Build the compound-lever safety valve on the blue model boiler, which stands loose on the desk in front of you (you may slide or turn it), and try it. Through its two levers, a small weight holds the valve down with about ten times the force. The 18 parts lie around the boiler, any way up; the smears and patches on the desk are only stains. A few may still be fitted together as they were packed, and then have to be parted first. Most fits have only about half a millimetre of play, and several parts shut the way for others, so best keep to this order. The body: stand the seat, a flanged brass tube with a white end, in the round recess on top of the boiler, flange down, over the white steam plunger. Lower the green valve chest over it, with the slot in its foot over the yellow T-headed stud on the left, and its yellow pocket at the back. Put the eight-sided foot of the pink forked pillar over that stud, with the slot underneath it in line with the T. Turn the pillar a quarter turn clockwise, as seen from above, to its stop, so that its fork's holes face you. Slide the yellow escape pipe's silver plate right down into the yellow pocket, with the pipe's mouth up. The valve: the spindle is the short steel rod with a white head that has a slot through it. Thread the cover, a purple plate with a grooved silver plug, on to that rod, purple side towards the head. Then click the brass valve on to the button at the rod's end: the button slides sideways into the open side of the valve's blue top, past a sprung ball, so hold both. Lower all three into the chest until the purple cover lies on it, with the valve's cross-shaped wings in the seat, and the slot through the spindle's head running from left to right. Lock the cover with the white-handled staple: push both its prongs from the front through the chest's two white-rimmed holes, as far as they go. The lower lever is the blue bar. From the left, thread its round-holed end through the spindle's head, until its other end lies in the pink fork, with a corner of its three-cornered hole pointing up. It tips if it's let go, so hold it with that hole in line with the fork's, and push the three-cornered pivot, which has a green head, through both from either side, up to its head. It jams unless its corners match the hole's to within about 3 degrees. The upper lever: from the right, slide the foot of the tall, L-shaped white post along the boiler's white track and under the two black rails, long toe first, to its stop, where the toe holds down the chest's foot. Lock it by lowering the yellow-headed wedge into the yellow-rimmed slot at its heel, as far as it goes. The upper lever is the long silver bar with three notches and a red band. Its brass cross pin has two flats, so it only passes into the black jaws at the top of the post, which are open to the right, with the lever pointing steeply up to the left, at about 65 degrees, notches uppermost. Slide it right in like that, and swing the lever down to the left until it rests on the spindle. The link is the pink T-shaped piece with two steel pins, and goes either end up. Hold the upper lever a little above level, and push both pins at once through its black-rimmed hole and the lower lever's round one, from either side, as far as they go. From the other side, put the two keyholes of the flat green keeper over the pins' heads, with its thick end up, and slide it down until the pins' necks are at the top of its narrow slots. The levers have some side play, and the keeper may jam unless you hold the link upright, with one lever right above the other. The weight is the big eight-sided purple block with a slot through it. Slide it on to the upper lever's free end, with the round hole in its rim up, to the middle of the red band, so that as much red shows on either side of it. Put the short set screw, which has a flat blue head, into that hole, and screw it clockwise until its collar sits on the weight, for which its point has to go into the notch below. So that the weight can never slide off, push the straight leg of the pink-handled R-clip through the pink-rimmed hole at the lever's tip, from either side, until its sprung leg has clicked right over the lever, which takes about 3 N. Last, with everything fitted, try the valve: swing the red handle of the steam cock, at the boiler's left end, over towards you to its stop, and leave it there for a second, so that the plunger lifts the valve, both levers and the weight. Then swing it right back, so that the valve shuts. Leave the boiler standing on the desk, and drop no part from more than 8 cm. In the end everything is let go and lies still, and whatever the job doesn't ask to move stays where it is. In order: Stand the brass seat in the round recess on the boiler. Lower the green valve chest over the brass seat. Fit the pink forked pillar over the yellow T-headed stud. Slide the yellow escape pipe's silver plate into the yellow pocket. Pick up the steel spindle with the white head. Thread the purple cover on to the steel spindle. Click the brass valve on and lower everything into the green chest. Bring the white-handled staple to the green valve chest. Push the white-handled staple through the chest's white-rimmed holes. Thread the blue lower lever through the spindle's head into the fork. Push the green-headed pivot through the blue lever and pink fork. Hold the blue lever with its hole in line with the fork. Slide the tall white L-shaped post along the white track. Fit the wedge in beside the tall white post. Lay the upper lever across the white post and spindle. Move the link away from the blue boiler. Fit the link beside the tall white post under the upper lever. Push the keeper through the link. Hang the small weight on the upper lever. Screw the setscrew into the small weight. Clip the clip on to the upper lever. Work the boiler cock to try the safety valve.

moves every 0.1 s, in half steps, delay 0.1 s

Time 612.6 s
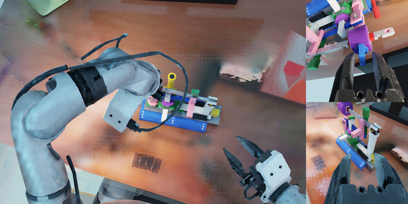C577 R541694273442534574578499562033e573647208 L500696305517595525416501555027e460637275

hold
hold
hold
hold
